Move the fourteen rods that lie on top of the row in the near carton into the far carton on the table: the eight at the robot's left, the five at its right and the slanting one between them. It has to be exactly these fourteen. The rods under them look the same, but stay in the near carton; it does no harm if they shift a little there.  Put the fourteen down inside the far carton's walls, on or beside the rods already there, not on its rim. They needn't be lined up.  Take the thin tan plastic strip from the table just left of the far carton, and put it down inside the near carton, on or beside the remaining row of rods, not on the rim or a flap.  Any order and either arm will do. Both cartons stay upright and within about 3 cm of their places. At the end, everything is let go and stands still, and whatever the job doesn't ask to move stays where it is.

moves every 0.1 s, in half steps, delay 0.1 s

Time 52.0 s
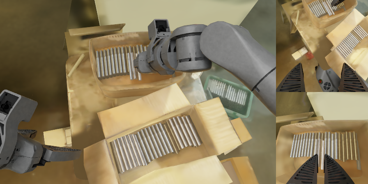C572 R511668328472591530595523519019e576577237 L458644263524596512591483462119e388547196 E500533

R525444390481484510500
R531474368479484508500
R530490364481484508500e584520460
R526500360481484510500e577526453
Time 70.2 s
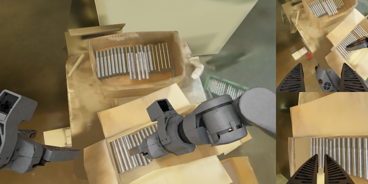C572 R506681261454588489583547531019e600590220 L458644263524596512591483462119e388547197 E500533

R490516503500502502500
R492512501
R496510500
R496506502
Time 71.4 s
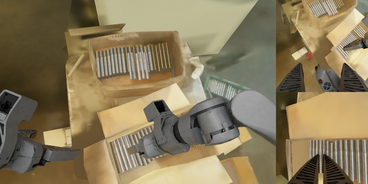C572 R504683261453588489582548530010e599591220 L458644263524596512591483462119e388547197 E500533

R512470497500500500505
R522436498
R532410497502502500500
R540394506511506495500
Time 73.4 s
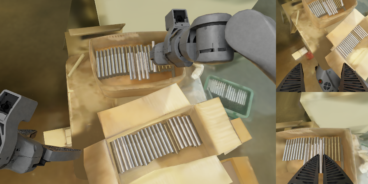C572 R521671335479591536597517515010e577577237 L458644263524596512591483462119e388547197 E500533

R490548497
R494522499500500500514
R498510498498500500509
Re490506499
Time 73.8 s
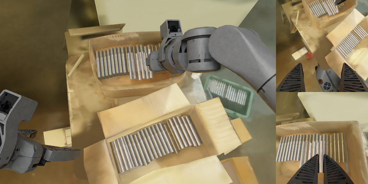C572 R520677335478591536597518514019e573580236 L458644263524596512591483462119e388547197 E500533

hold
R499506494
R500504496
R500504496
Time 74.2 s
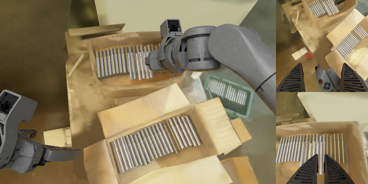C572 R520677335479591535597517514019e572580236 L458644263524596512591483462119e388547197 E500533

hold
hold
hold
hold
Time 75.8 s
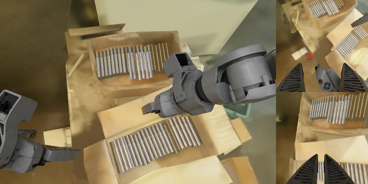C572 R514660281458591501587540530019e601579226 L458644263524596512591483462119e388547197 E500533

R478526375483490510500
R473546391485492509500
R467572432491496505500
R463588470
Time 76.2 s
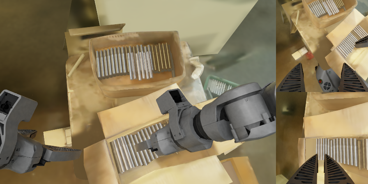C572 R509667261454588491583547532019e606584220 L458644263524596512591483462119e388547197 E500533

R467570485
R475548487
R486524495
R492508497
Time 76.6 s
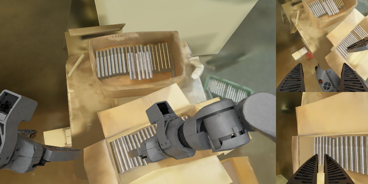C572 R505678259453588490582547531019e603589219 L458644263524596512591483462119e388547197 E500533

R496502500
hold
hold
hold
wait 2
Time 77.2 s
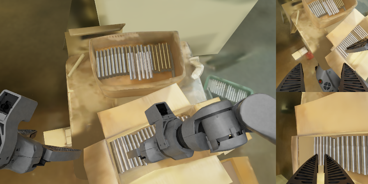C572 R504678259453588490582547531019e602590219 L458644263524596512591483462119e388547197 E500533

hold
R494508503
R489516507
R489522507
R489520505
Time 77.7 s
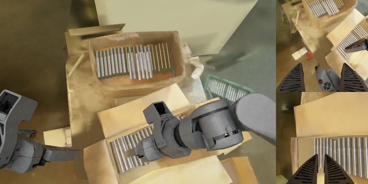C572 R503680260453588490582548531019e600591220 L458644263524596512591483462119e388547197 E500533

R489516505
R492514503498498500500
R496510502
R500506498
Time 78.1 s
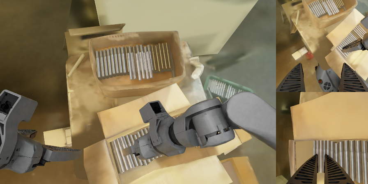C572 R501683261453587489582548530019e598592221 L458644263524596512591483462119e388547197 E500533

R500504500500500498495
R502502498500500498495
R500500500500500500493
R500500500500500500493
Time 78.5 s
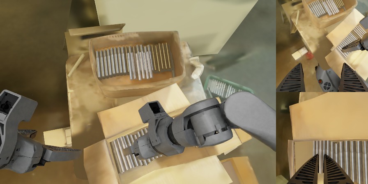C572 R501683261453588489582548531010e597592221 L458644263524596512591483462119e388547197 E500533

R502502500500500500495
R502502500500500500495
R506486499500500500495
R510472497500500500505
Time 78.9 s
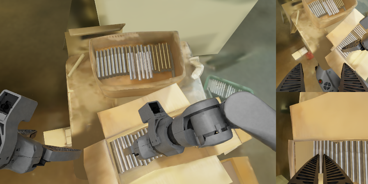C572 R501683260453588489582548531010e599591221 L458644263524596512591483462119e388547197 E500533

R520438496
R532410497502502498500
R539390510511506493500
R540384522517512490500
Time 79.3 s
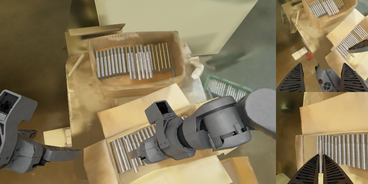C572 R507668258455589491584545530010e604585220 L458644263524596512591483462119e388547197 E500533

R537410568521514488500
R539440610521516488500
R531466634519516488500e480456538
R522482643517514488500e465460547
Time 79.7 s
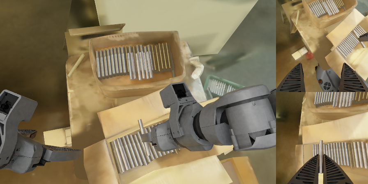C572 R515657274464593506591533526010e607577223 L458644263524596512591483462119e388547197 E500533

R519482655521514488500
R518488646521512488500
R518498639517512488500
R519498637517512488500
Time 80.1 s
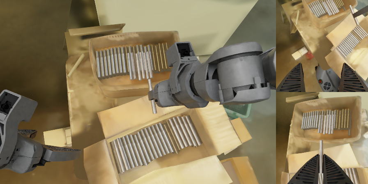C572 R520656305474594522596521519010e597573231 L458644263524596512591483462119e388547197 E500533

R517498634517512488500e430476541
R517502632517512488500e418478538
R507520615515510491500
R495556574509506495500
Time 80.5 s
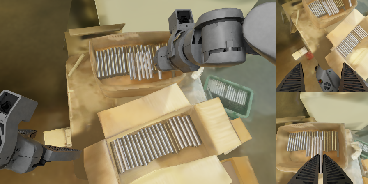C572 R525659331485592535599511513010e584572237 L458644263524596512591483462119e388547197 E500533

R489584531
R485592511
R488572501
R490548499
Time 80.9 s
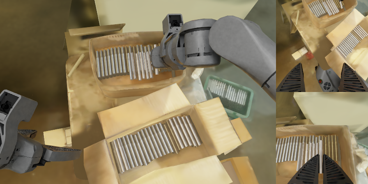C572 R524675335486592536599510512010e574576238 L458644263524596512591483462119e388547197 E500533

R494522501500500500514
R498508500500500500509
hold
hold
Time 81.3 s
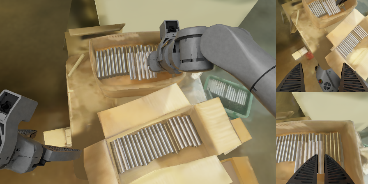C572 R523678335486592536599510512019e571578237 L458644263524596512591483462119e388547197 E500533

hold
hold
R500486496498498502500
R501470490496496504500
R499432470491492509500
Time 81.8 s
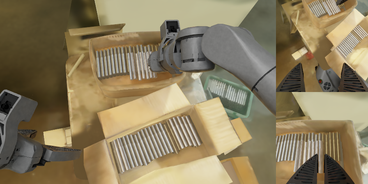C572 R524676334485593535599511513019e574577237 L458644263524596512591483462119e388547197 E500533

R499404454487488513500
R496420415483486512500
R486446382480486514500
R480476361480484514500e584516466
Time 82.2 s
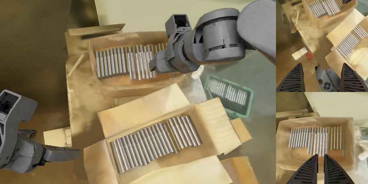C572 R521661317473594522595522520019e586572236 L458644263524596512591483462119e388547197 E500533

R478494357482484514500e574526459
R477510347480484514500
R475504351480486514500
R472498359480488514500
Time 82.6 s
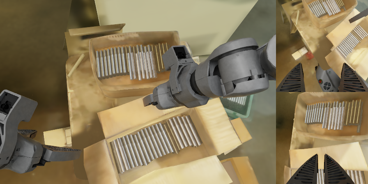C572 R515661287462592506590535527019e599575229 L458644263524596512591483462119e388547197 E500533

R472498359480486514500
R468518374483488512500
R461536388485488513500
R459564430491494507500
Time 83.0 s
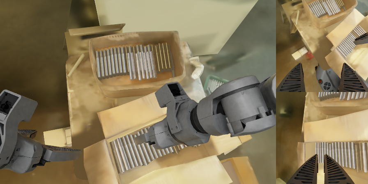C572 R508664262454588491583546531019e605580223 L458644263524596512591483462119e388547197 E500533

R461586468
R465570484
R475548487
R488522495
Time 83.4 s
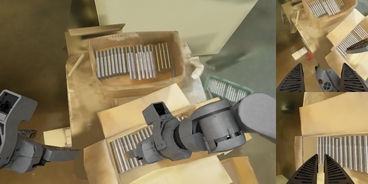C572 R502677258453588490583547530019e603586221 L458644263524596512591483462119e388547197 E500533

R494508495
hold
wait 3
R494510503
R489518507
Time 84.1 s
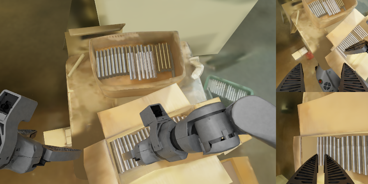C572 R501679258453588490583547530019e601587222 L458644263524596512591483462119e388547197 E500533

R487518505
R485518505
R488514503
R492510501
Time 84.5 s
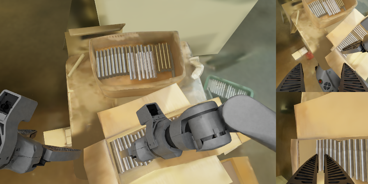C572 R499682259453588490583547530019e599589222 L458644263524596512591483462119e388547197 E500533

R494508501
R496508500
R498504498500498500495
R500502498500498500495
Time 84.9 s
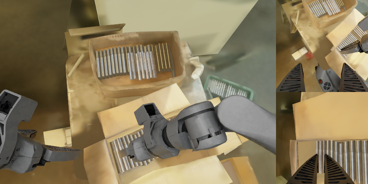C572 R498683260453588490583548530017e598589223 L458644263524596512591483462119e388547197 E500533

R502502498500498500492
R502502498500500500493
R502502498500500500495
R500502498498500500495
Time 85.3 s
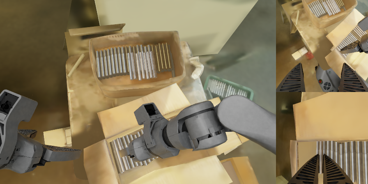C572 R498683260453588490582548531010e597589223 L458644263524596512591483462119e388547197 E500533

R500500498498500500495
R502500498500498500505
hold
hold
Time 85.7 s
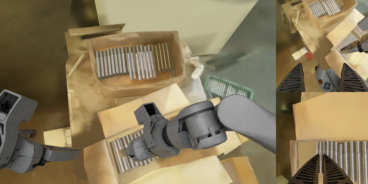C572 R498683260453587490582548531010e598589223 L458644263524596512591483462119e388547197 E500533

R506486499
R510472497
R522436496502502500500
R533406495
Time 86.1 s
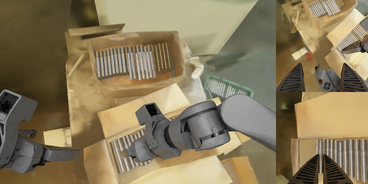C572 R500678258453588489582548531010e601586222 L458644263524596512591483462119e388547197 E500533

R539388510511508493500
R542382522516512485500
R539406568520516486500
R541438615522516484500
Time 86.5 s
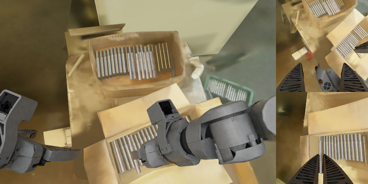C572 R508659262461592500588538529010e607578222 L458644263524596512591483462119e388547197 E500533

R539468635520516484500
R530482640518514486500e464462543
R530494642518514486500e457462544
R527482651521514486500
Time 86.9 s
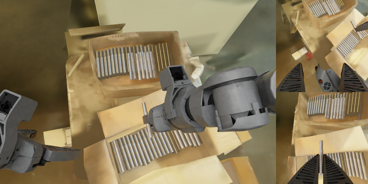C572 R517657289473595515595524523010e602572228 L458644263524596512591483462119e388547197 E500533

R527488647520514486500
R526496639518512484500
R527498635518512484500e426478539
R523498633518512486500e416480536
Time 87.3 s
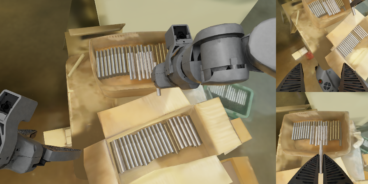C572 R525658317486595529598509515010e589569236 L458644263524596512591483462119e388547197 E500533

R515518614515510489500
R504556577509506493500
R497586532
R491596505
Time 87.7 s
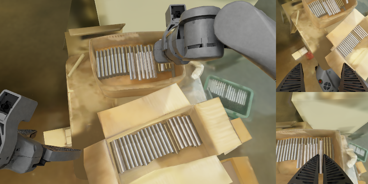C572 R528666336494593537599503510010e576571239 L458644263524596512591483462119e388547197 E500533

R492576499
R492550497
R494522499500500500514
R496508500500500500509
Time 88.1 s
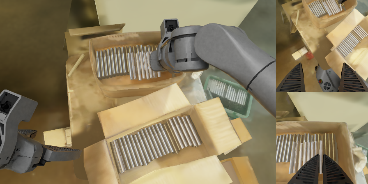C572 R527678335494593537599503510014e571576238 L458644263524596512591483462119e388547197 E500533

hold
hold
hold
hold
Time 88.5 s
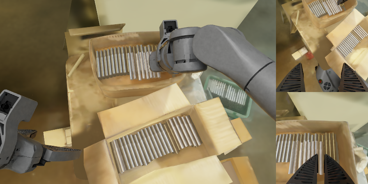C572 R526678335494593537599503510019e571576238 L458644263524596512591483462119e388547197 E500533

hold
R501484494498498502500
R501470488496496504500
R501432468489492511500
R497402449484490517500
R489418412482488516500
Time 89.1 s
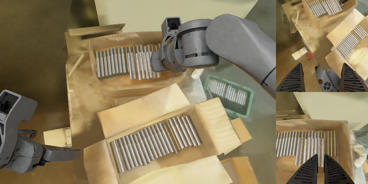C572 R525667329486594530598510515019e579572238 L458644263524596512591483462119e388547197 E500533

R476448379482486518500
R470476360480484518500e588512465
R470490358480486518500e574520461
R467508346478486516500
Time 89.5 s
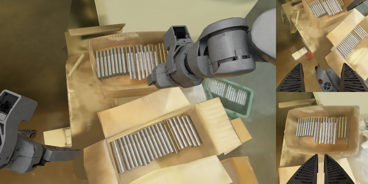C572 R518660302471595515594525523019e594570233 L458644263524596512591483462119e388547197 E500533

R465502352480486518500
R462496358482486518500
R460496355482488518500
R455514369482488518500
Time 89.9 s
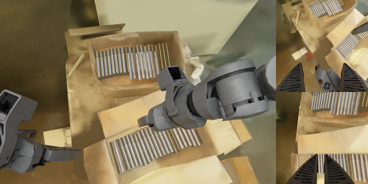C572 R510661272459591499587539529019e604574226 L458644263524596512591483462119e388547197 E500533

R453532385482490516500
R457562429491494507500
R459584468
R466570482
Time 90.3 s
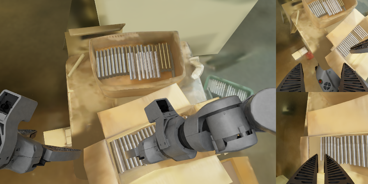C572 R501672258453588491583547530019e605580223 L458644263524596512591483462119e388547197 E500533

R477548488
R488524495
R496508496
hold
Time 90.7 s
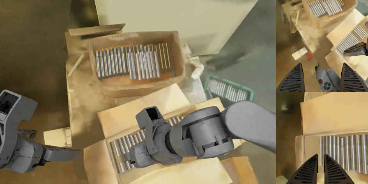C572 R498678256453588490583547529019e602584223 L458644263524596512591483462119e388547197 E500533

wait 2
R496508504
R489516507
R487520507
R487518505
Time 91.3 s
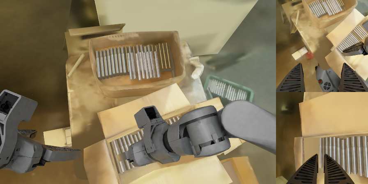C572 R497681257453588491583547529019e600585224 L458644263524596512591483462119e388547197 E500533

R490516503
R492512501
R494508499
R496506500
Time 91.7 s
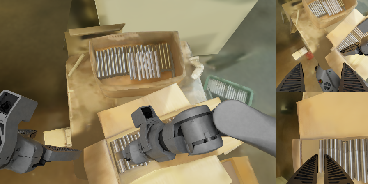C572 R495683258453588490583547529019e598586224 L458644263524596512591483462119e388547197 E500533

R498504500498500500495
R498502500498500500495
R498500498500500502493
R498498496500500502493
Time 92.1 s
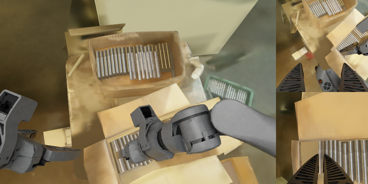C572 R495683258453588490583548529012e598587224 L458644263524596512591483462119e388547197 E500533

R500500496500500500494
R500500498500498500495
R500500498498498500495
R500500496498498500495
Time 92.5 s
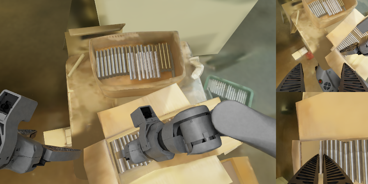C572 R495683258453587490583548529010e598587224 L458644263524596512591483462119e388547197 E500533

R500500498500500500505
hold
hold
hold
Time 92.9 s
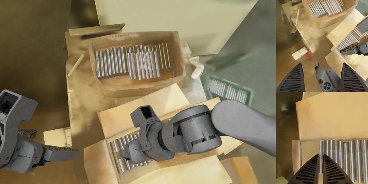C572 R495683258453587490583548529010e598586224 L458644263524596512591483462119e388547197 E500533

R506486497
R510472497
R522434500
R532402499502502498500
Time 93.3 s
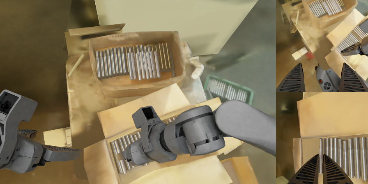C572 R497678257453588490583548529010e601583224 L458644263524596512591483462119e388547197 E500533

R541384510511506491500
R542378522518512486500
R545408573520514484500
R549442617520514482500
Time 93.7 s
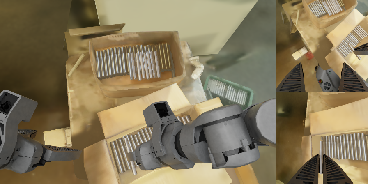C572 R506659261461592500589537527010e607574224 L458644263524596512591483462119e388547197 E500533

R544470639520516482500
R536484640520514482500
R540494645520512482500e456462542
R540496641518512482500e452460541
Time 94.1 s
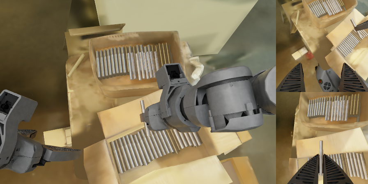C572 R516658288475596515595521521010e601569230 L458644263524596512591483462119e388547197 E500533

R535482652522514482500
R534488644520512482500
R538498639518512482500
R537500636516512481500
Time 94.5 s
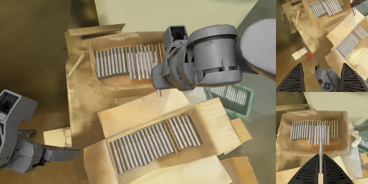C572 R526656318490595531599506513010e589566237 L458644263524596512591483462119e388547197 E500533

R526530605514508485500e419500524
R513556576509504491500e424518513
R501572546506504497500
R497594512
